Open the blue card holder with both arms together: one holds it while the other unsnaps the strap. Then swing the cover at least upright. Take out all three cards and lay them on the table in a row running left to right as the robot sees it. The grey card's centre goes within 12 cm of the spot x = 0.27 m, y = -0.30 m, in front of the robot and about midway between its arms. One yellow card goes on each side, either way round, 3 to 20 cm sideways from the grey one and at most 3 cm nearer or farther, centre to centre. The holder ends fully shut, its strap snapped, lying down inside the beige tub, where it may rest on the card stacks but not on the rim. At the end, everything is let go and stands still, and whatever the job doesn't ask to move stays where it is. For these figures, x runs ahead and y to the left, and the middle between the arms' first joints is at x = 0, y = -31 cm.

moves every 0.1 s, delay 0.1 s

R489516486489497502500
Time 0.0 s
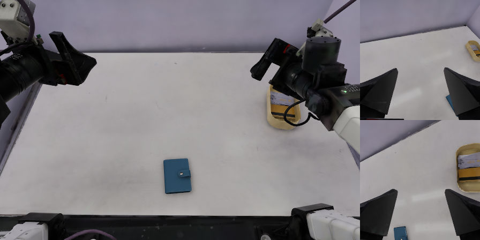C555 R554619372495543590591539486091 L437591358538515591591480465092

R479531471477494503500
R461539461472491503500
R446536457472489503500
R435530455473487502500
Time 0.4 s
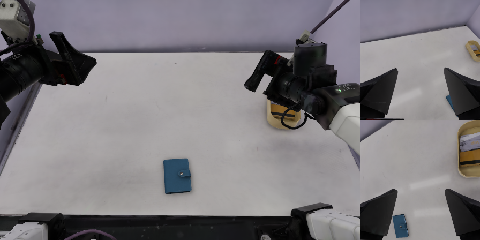C555 R546631363488562577592536485091 L437591358538515591591480465092

R434527453473488501500
R437527454471489499500
R439530453470490496500
R440530454469490493500
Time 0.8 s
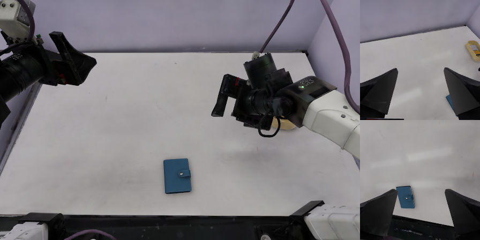C555 R524642348478582553595531491091 L437591358538515591591480465092

R439530453470490491500
R439532453471490489500
R440533453472490487500
R455533457474489484500
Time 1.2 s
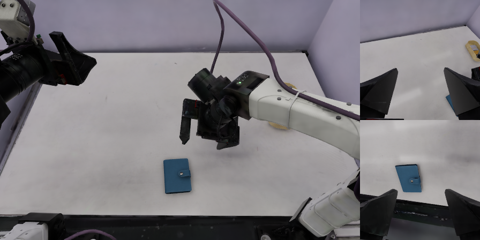C555 R504655335485596524599516498091 L437591358538515591591480465092

R469532463475488483500
R482525480481491485500
R488518495486494488500
R493506500492496493500
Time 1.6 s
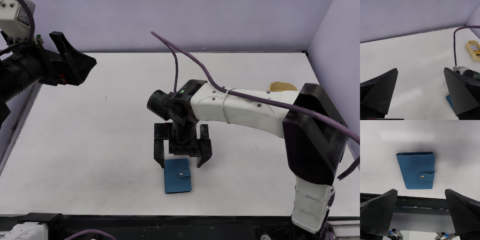C555 R494667329498600504600502505091 L437591358538515591591480465092

R497497498496497496500
R502492495497498498500
R502490495498498498500
R501490496
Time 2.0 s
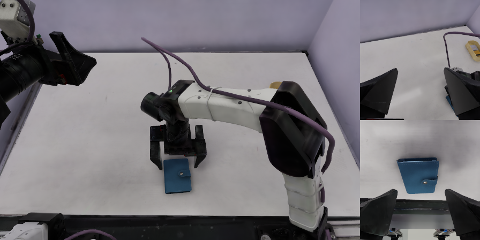C555 R493668329501600502600499506091 L437591358538515591591480465092

R500491497
R500492497
R501496496
R501499496
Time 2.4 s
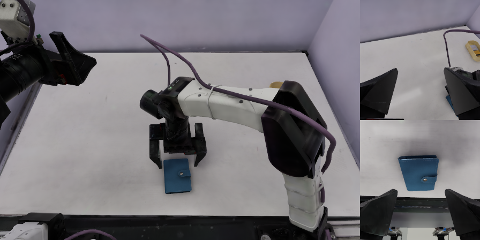C555 R493666329501600501600499507091 L437591358538515591591480465092

R501500497
hold
hold
hold
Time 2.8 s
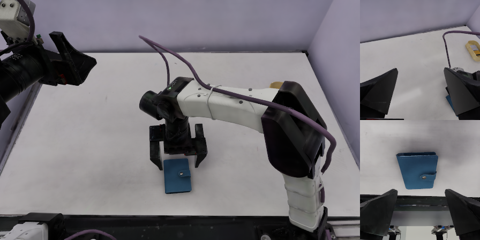C555 R494666328502600500600498508091 L437591358538515591591480465092

hold
R492509503502501503500
R485517504503502505500
R487528501502501504500
R493538496
R501539494499501499500
R503533495498501498500
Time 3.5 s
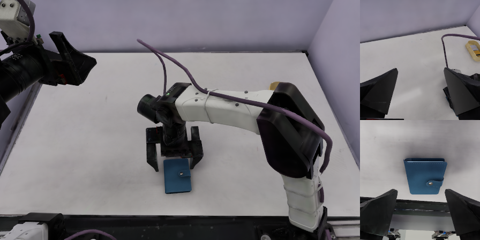C555 R491672328499600502600500510091 L437591358538515591591480465092

R502522498
R502517498499502499500
R504514497
R505512496499502498500
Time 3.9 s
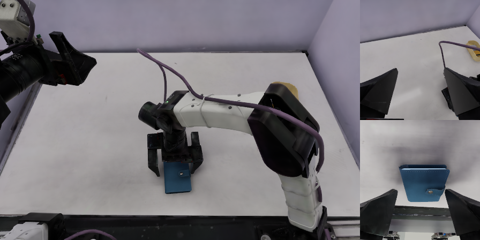C555 R491675328499600501600500510091 L437591358538515591591480465092

R505512496499502498492
R505511496499502498492
R504511497499502498484
R504510497499502498484
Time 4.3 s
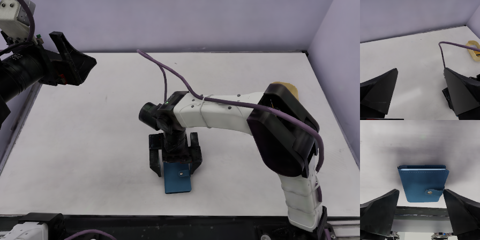C555 R492676328500600501600500510082 L437591358538515591591480465092

R503509498499502498484
R503508498499501499486
R503508497499501498492
R503507497499501498492
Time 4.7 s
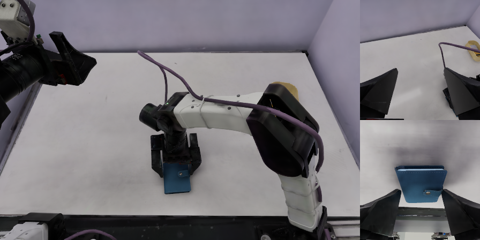C555 R492676327500600501600500510077 L437591358538515591591480465092

R503507497499501498492
R503507497
R503507497
R503507497
R503507497
R503507497
R503507497
R503507497
R503507497
R503507497
R503507497
R503507497
R503507497
R506500495498500497490
R510493494497498496490
R517491499498493498490 L502511494496497500490
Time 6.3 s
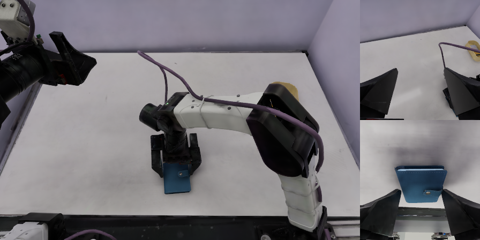C555 R492676327500600501600500510077 L437591358538515591591480465092

R523488506500487500490 L504522488493494499490
R544488512501480500490 L515536474491494499482
R564488517501474500490 L526545463491495500489
R579490523502473499490 L532548457492496500481
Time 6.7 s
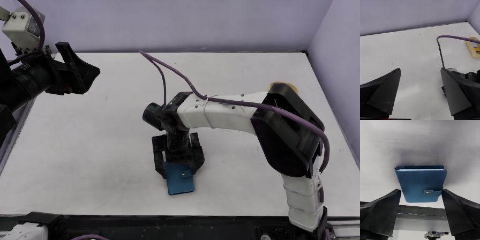C555 R499676328499600499598501521078 L443599351539521590591478466073

R581491528504473499490 L532548458492495501488
R566495526505475501490 L531548462492494501481
R554499523506477501490 L531546464493494501489
R537503518506483500490 L534547465493495501482
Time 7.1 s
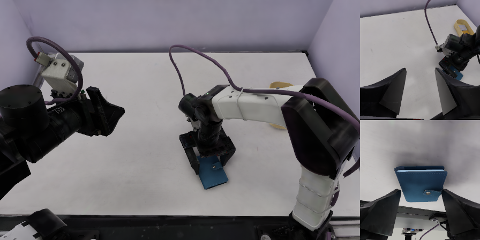C555 R520676333499600497593502537078 L460613334547527584588477458051

R529506515505489499490 L536546465494496501489
R523507512504494497490 L541542466496497501482
R522509510504496495490 L546542467497498501489
R522509509504496493490 L553542469498500501482
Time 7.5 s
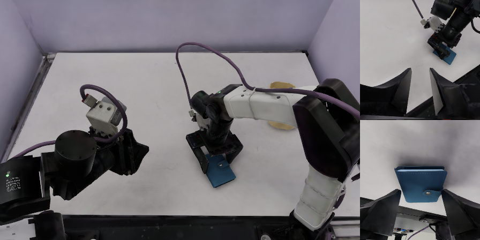C555 R522676333495600497591506542077 L476630319552537577585479452031

R523509509503496493490 L557540470499501500489
R523509509503496492490 L562538477501503499482
R522509509503496492490 L567538481502506500489
R523509509503496492516 L569536498504506501484
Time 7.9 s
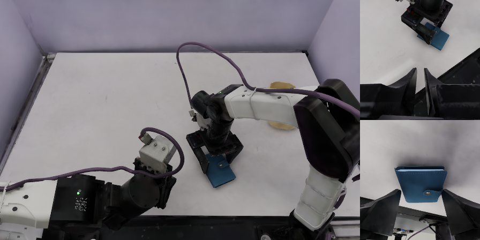C555 R522676333494600497591507542077 L494649309554547570583488445009

R523509509503496492516 L572532510505507501492
R526494502500496491513 L568520519507507500500
R522472496498495492500 L564509523507508499500
R520466503499495495500 L547500521507506498500
